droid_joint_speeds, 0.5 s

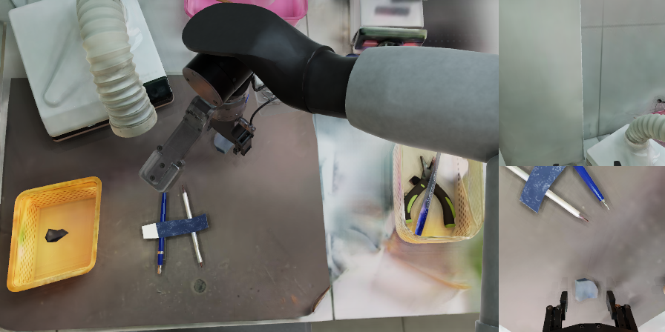R joints 98 9 -127 -76 26 10 56, 430 -34 32, 0 0 -100, 68 73 0, 51. L joints 4 13 -32 -125 -2 50 -46, 464 340 239, 93 -24 -29, -25 -97 0, 71. Camera 156 -12 856, 26 -7 -96, -5 -100 6

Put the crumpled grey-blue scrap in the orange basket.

[-0.12, 0.02, 0.07, 0.04, -0.11, 0.02, 0.02, 0.26, 0.00, 0.00, 0.00, 0.00, 0.00, 0.00, 0.00, 0.00]
